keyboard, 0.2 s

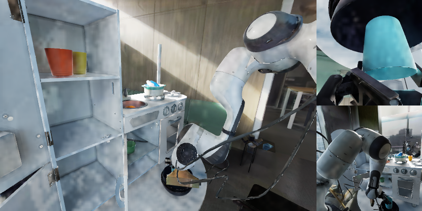R 127 507 638, 6 71 70, -99 -2 10, 74. Camera 643, 1 27 96, 100 -4 0

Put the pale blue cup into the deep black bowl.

> a1 f6 x40
